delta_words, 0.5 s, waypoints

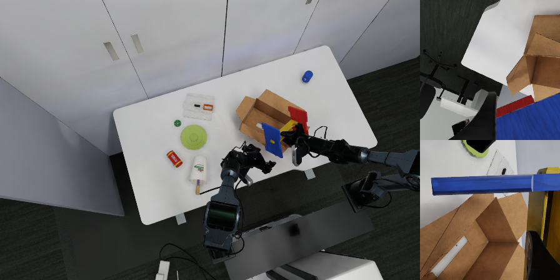R 292 1165 355, -70 57 43, -22 -75 63, 17. L 224 1201 275, 67 71 22, -60 34 72, 78. Camera 1455, 0 96 28, 100 0 0

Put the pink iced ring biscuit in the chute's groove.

R left 36 down 30 away 54 tipnear 23 cw 17 tipright 6 close 17 L left 53 down 78 near 12 tipaway 4 cw 19 tipleft 21 close 13
